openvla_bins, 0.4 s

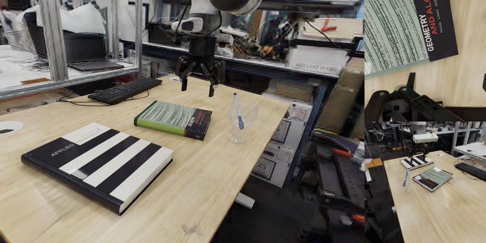R 45 -85 653, -8 93 37, 86 25 -44, 87. Camera 346, 11 -90 -43

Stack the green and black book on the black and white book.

100 170 119 116 92 125 254
